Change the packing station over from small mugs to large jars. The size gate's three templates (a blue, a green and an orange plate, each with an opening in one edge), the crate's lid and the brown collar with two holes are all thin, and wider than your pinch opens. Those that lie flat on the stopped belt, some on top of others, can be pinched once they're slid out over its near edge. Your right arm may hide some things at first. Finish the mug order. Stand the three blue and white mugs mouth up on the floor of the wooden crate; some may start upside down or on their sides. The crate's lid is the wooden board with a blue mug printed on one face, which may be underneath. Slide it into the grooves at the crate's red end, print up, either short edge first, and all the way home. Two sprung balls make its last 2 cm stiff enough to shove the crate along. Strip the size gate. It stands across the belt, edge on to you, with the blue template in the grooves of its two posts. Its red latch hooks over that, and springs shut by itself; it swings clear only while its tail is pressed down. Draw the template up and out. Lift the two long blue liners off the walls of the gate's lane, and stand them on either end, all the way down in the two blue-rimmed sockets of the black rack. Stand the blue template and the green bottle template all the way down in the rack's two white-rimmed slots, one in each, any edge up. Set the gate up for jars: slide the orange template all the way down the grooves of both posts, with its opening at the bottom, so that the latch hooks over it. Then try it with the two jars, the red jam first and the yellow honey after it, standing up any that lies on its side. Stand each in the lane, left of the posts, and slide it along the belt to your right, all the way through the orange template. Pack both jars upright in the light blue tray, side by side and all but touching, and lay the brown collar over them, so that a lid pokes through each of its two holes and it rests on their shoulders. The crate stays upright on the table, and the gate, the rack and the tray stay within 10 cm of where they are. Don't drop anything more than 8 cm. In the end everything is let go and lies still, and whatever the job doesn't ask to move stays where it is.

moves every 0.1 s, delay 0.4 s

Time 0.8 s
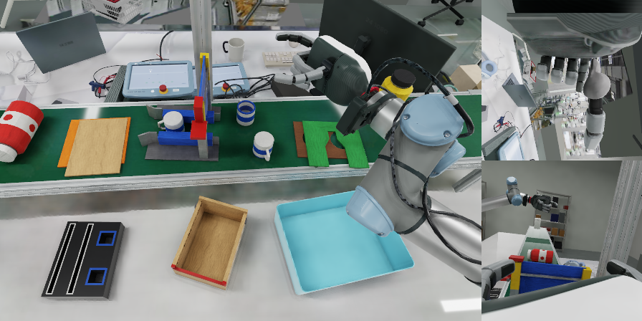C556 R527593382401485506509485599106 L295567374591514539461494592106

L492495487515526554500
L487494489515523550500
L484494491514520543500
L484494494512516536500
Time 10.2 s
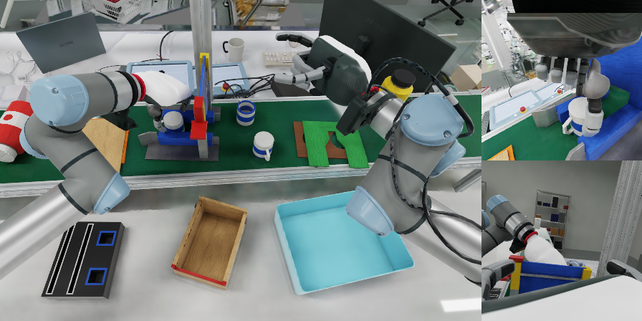C556 R527593382401485506509485599106 L459646385500600501553499585074

L499502500500499500460
L499502500500500500460
L499502500500500500460
L499496500
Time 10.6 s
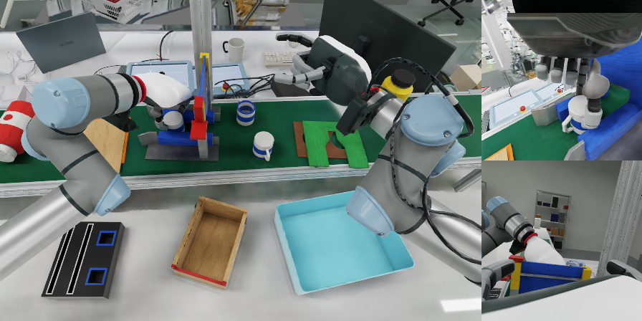C556 R527593382401485506509485599106 L459647385500600501552499585052

L499490500
L499484500
L499478500
L499475501
L500474501
L500474501
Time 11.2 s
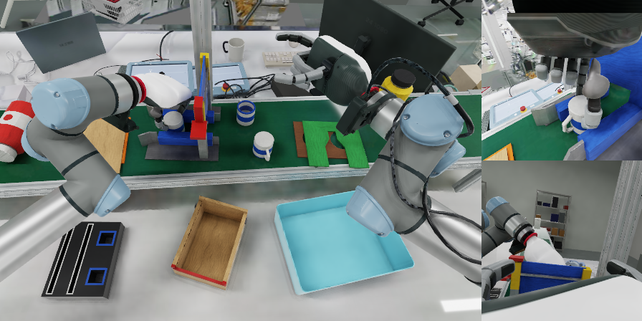C556 R527593382401485506509485599106 L459646385500600501552499585052

L500475501
L500475501
L501481501
L501486501
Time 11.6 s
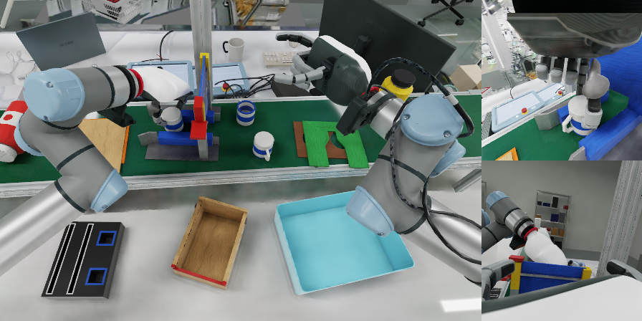C556 R527593382401485506509485599106 L458642385500600501552499585052

L501491501
L500494501
L500496501
L500497500
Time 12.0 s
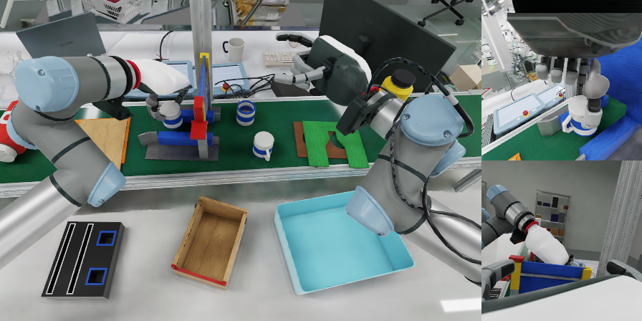C556 R527593382401485506509485599106 L458637385500600501552499585052

L500498500
hold
hold
hold
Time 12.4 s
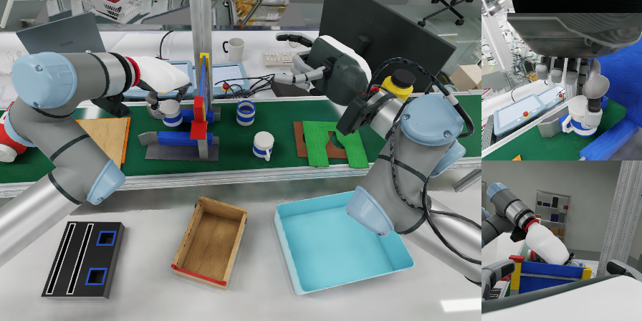C556 R527593382401485506509485599106 L458635385500600501552499585052

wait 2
L503489500503499497490
L510460498510498488490
L517419492519498475490
L521382481526498463490
L516397482522498468490
L513388473522500465490
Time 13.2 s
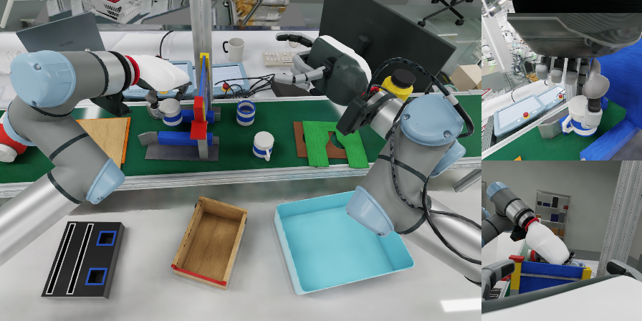C556 R527593382401485506509485599106 L459634385501600502552498585052

L508405473518500471490
L505430478513501478490
L502455485508501486490
L500475491504500492490
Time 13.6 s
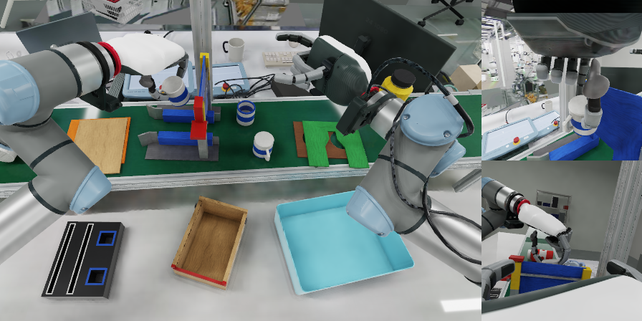C556 R527593382401485506509485599106 L463612382524595519547471584052

L499488496502500496490
L499495498
L499498499
hold
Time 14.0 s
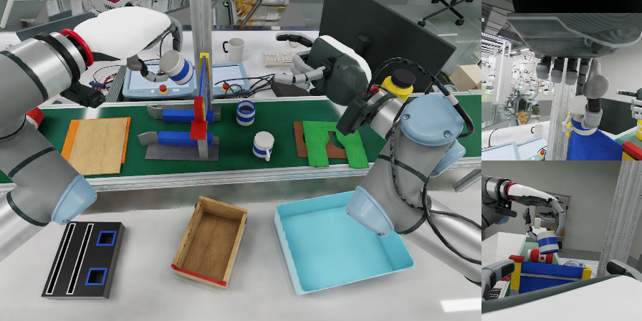C556 R527593382401485506509485599106 L465593377543586529540453579052

hold
hold
hold
L511500496500501497490
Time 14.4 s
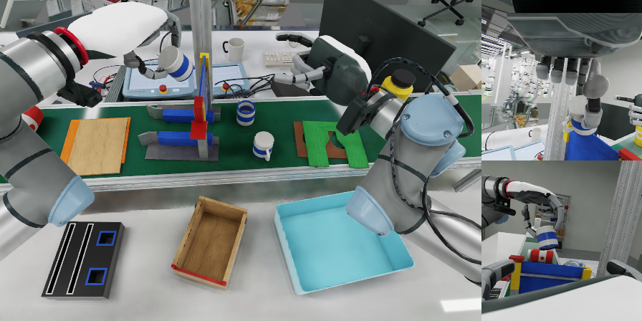C556 R527593382401485506509485599106 L465591376545584531539451578052

L541497485500503487490
L580491466499507471490
L616481443497511453490
L600483448497510459490
L609474430494511447490
L603467416489512439490
L580473430490510450490
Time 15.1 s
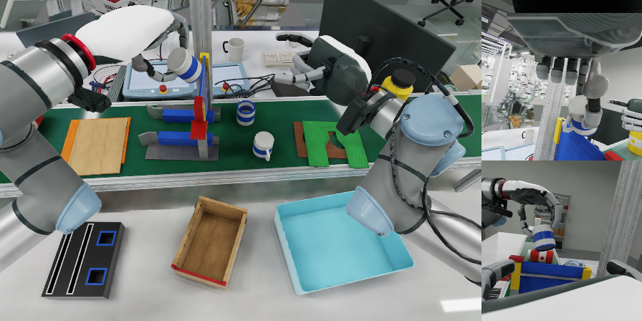C556 R527593382401485506509485599106 L473590373554579530535447577052

L570470424487510445490
L553473429485510448490
L538477440486508456490
L525484457490506468490
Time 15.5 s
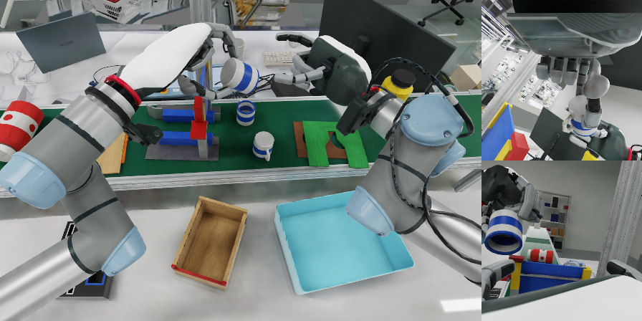C556 R527593382401485506509485599106 L499584357584550520518439578052

L514491474493504480490
L508496486496502489490
L504498493498501495490
L503500497
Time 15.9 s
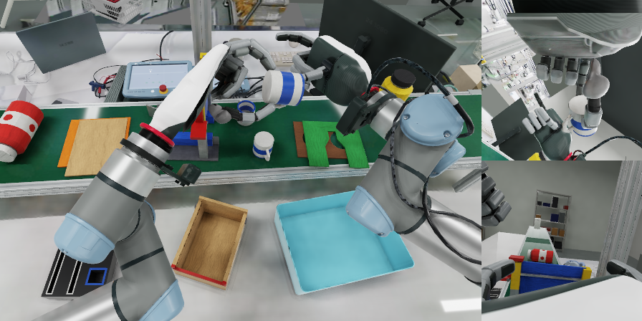C556 R527593382401485506509485599106 L513577340599512509499445584052

L502500498
L502500499
hold
hold
